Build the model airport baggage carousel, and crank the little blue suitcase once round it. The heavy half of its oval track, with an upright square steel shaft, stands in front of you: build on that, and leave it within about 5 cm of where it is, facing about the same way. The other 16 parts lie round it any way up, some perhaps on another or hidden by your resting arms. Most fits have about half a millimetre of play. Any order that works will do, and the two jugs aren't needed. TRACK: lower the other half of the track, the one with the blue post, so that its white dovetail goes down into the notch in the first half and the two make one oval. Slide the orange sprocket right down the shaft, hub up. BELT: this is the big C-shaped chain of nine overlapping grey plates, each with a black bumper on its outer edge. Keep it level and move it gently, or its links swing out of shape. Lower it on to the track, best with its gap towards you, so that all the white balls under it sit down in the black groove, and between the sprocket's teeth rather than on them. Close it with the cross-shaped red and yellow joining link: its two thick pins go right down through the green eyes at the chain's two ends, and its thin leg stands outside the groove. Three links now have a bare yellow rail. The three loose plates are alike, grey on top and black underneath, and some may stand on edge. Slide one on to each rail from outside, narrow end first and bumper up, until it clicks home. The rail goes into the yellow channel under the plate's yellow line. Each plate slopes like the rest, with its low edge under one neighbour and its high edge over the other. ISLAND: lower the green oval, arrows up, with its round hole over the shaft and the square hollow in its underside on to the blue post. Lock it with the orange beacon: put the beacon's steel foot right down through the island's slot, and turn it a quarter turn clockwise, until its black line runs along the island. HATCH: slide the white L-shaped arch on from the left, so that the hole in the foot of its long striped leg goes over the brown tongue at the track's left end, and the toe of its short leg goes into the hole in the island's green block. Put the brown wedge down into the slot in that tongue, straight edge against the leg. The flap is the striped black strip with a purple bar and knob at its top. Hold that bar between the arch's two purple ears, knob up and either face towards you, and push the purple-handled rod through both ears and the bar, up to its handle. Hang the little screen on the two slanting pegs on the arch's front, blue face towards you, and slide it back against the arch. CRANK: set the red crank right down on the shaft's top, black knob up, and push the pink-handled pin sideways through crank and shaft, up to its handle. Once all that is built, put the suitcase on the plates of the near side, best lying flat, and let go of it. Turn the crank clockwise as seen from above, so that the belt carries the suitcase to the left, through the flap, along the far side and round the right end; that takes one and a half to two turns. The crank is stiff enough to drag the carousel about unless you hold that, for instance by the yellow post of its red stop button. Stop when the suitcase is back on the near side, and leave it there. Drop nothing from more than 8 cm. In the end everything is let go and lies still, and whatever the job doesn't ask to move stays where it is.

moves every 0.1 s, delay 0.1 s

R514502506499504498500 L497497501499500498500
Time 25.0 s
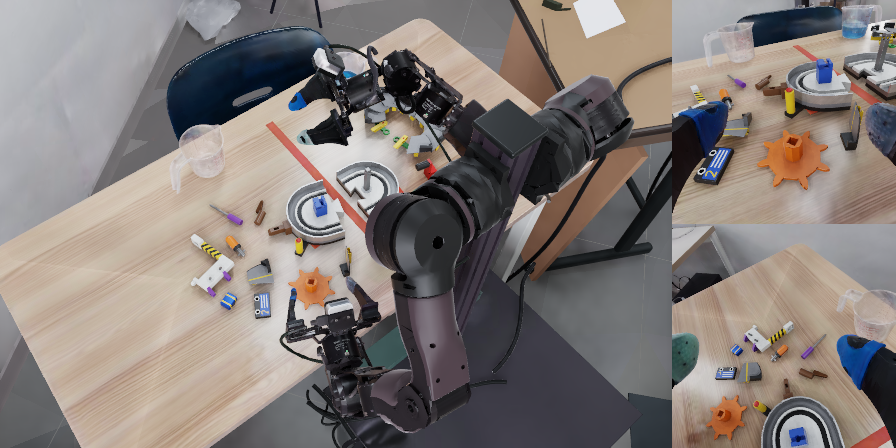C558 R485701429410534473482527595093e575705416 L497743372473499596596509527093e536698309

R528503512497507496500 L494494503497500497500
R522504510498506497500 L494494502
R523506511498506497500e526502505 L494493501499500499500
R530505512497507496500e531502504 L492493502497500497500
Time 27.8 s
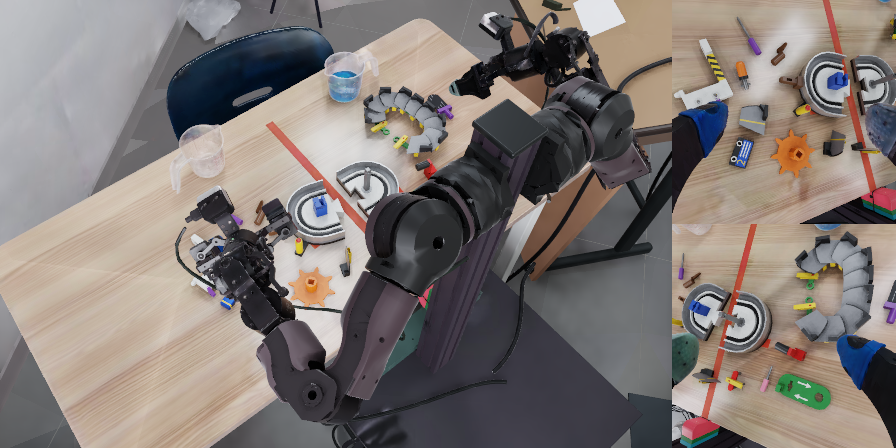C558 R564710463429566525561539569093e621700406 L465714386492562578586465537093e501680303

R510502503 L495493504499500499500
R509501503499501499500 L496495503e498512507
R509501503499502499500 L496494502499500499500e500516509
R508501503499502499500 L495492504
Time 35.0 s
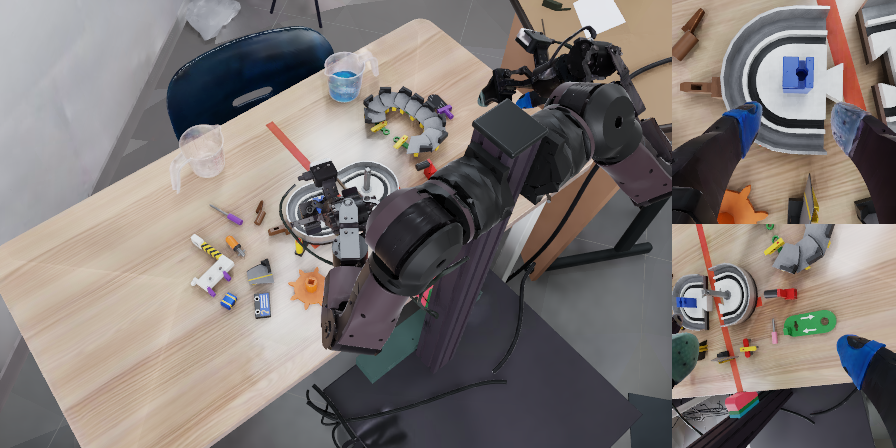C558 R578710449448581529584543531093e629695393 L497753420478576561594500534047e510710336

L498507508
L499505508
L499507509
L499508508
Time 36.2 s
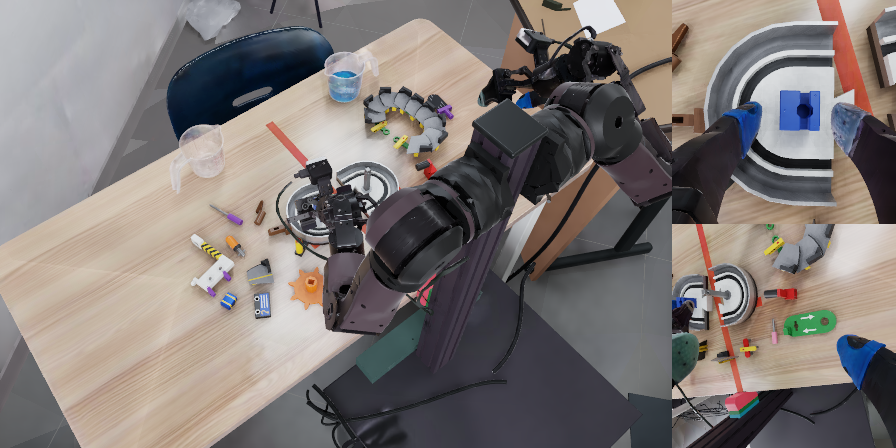C558 R578710449448581529584543531093e629695393 L494761426478576561594500534032e511711344

L501500501500500500469
L500500500500500499477
L500500500500500500477
L500500500500500500477
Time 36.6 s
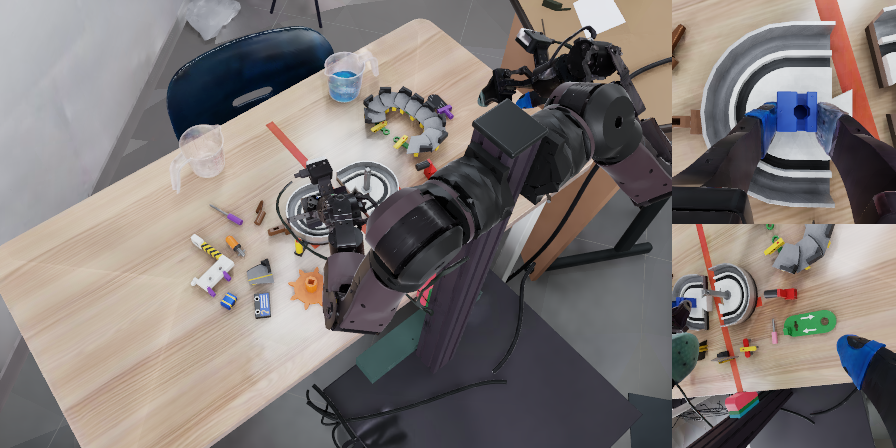C558 R578710449448581529584543531093e629695393 L495761427478576561594500534024e511711344

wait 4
L501489500
L501478501
L509472507502494501490
L514472511503487502490
L522478514503489501490
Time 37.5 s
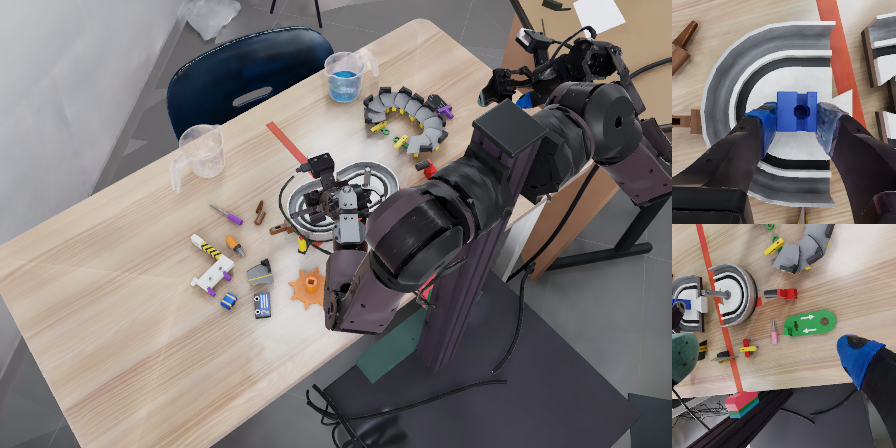C558 R578710449448581529584543531093e629695393 L497754426471578556590502544024e512712345

L524483514503493499490
L515486510503494500490
L509487509503495502490e518503508
L505494507503497502490e517502505
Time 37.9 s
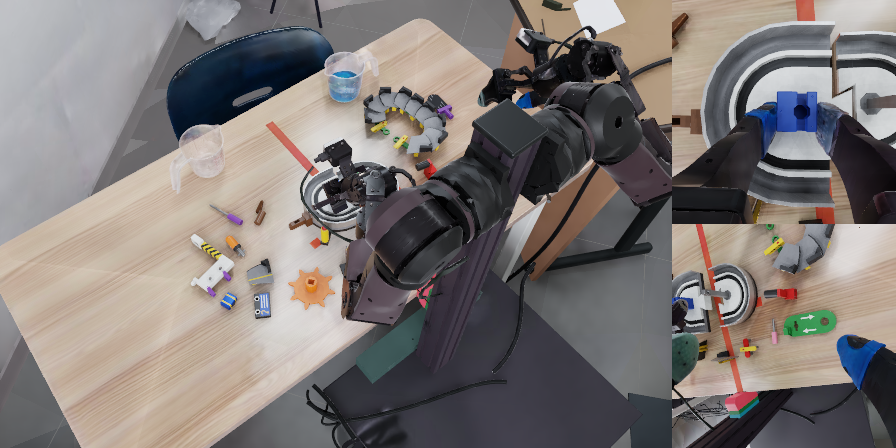C558 R578710449448581529584543531093e629695393 L504750430466577554586501552024e518713349

L504501505
L500505502
L499504503501499501490
L500503503
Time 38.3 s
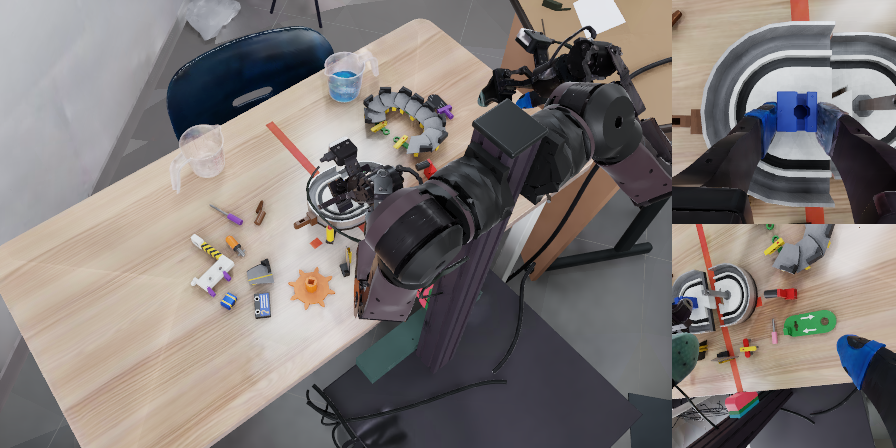C558 R578710449448581529584543531093e629695393 L506753430466578553585501553024e522713350

L500501503
L498498503e507501501
L498497503e507501501
L498496503
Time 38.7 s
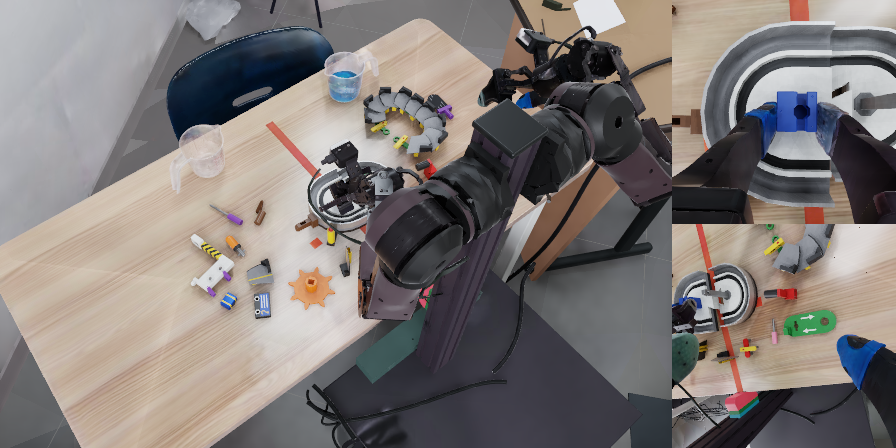C558 R578710449448581529584543531093e629695393 L506754430466578553585501553024e523714350

L499496503
L498495503
L497495503
L498496503
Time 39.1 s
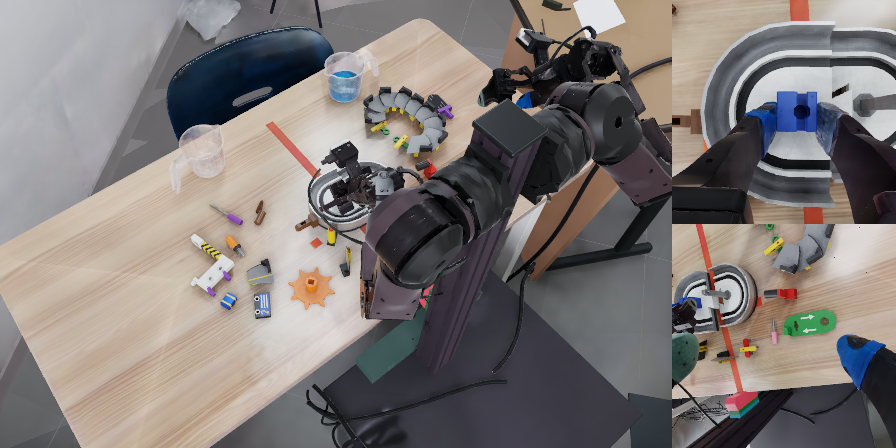C558 R578710449448581529584543531093e629695393 L506754430466577553585501553024e524714350

L499497502
L500498501
hold
hold
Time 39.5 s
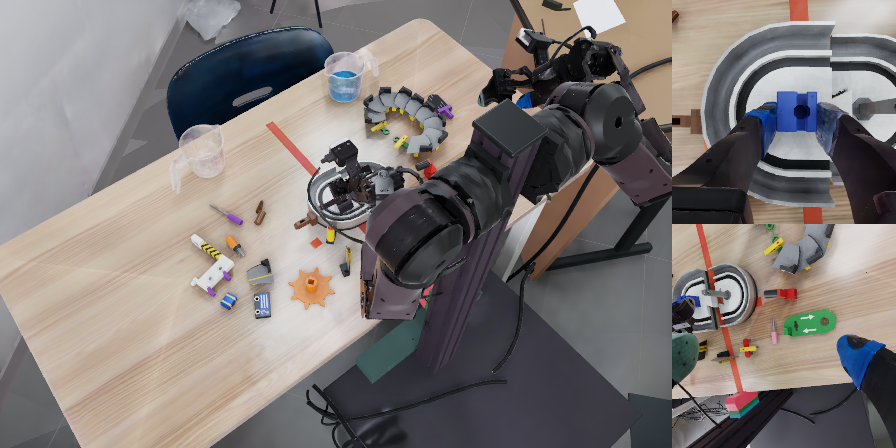C558 R578710449448581529584543531093e629695393 L506753431465577554585500553024e524714350

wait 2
L501501502500499500490
L501502503
L502503504
L501502504501498500490
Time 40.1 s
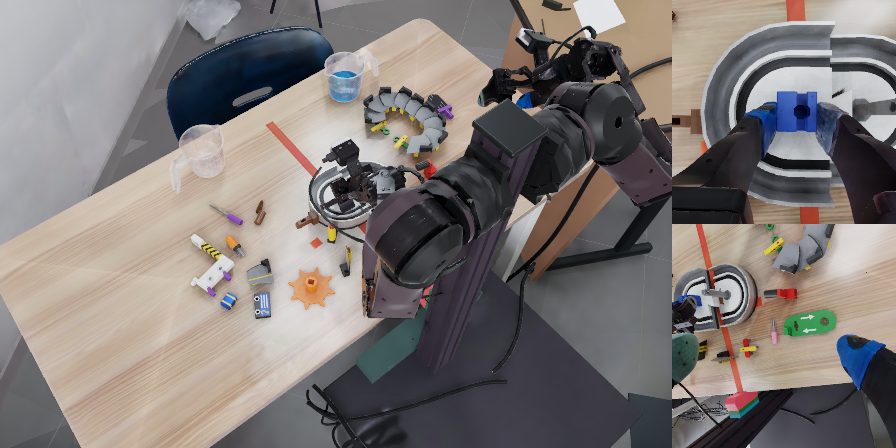C558 R578710449448581529584543531093e629695393 L506754432465577554585501553024e525714351

L500503503
L500504501
L501504500
L500502500
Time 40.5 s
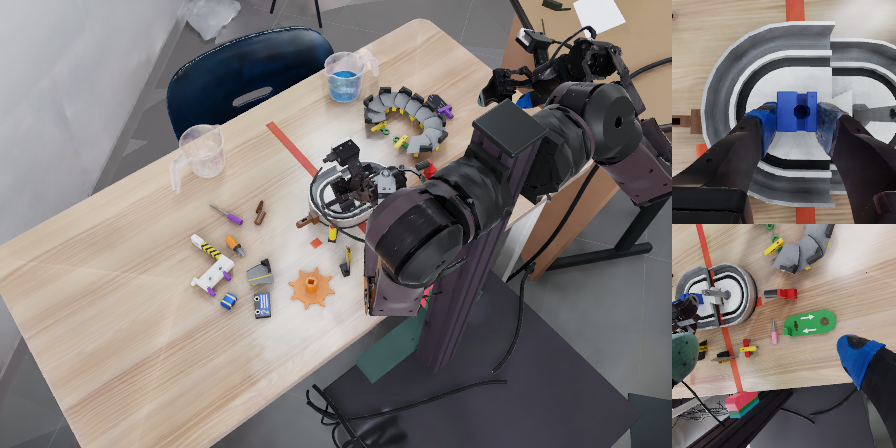C558 R578710449448581529584543531093e629695393 L506754432464576554584500555024e525714352

hold
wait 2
L501502500
L500502500
L500502500499501499490
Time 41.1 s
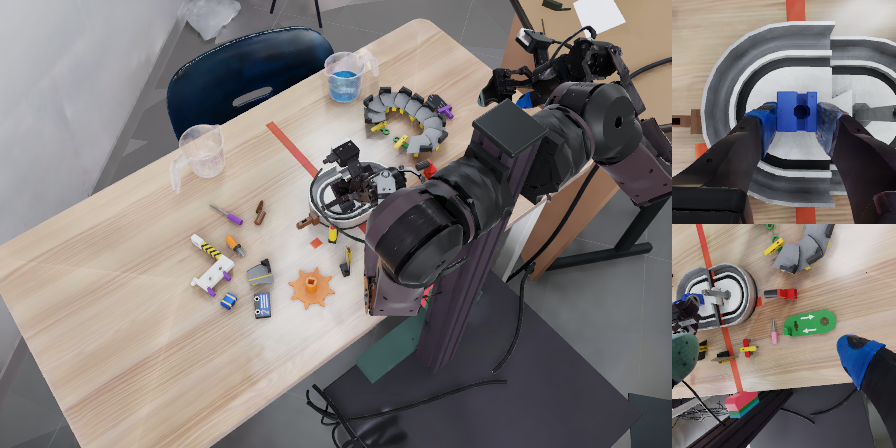C558 R578710449448581529584543531093e629695393 L506755432464576554584500555024e525714352

L501502500
L500502500
L500503500
L500503500
